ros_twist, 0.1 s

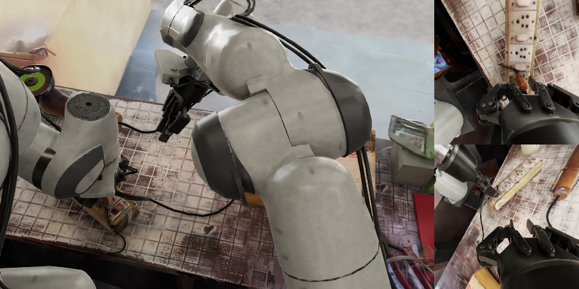R 500 177 109, -50 43 -75, 85 40 -34, 40. L 329 272 68, 3 15 -99, 89 -45 -4, 46. Camera -96 -72 953, 57 11 -82, 19 -98 0

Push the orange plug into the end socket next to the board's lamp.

right_twist: {linear: {x: 0.000, y: 0.000, z: 0.000}, angular: {x: 0.00, y: 0.00, z: 0.00}}
right_gripper: {position: 0.040}
left_twist: {linear: {x: -0.001, y: -0.003, z: 0.024}, angular: {x: 0.00, y: 0.00, z: 0.00}}
left_gripper: {position: 0.045}
